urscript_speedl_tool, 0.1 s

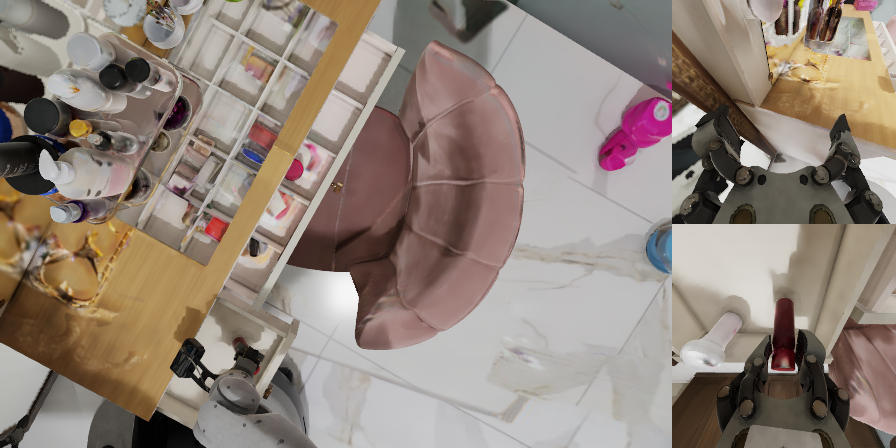R -193 1201 -409, -5 100 3, 49 0 87, 33. L -641 1091 -462, 15 26 96, 99 1 -15, 121. Camera 1312, -1 99 -11, 100 1 0

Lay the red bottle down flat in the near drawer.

speedl(in_tool([0.016, 0.004, 0.007, -0.03, 0.62, 0.01]), a=5) # right
rq_move(255) # right
speedl(in_tool([0.000, 0.000, 0.000, 0.00, 0.00, 0.00]), a=5) # left
rq_move(0) # left
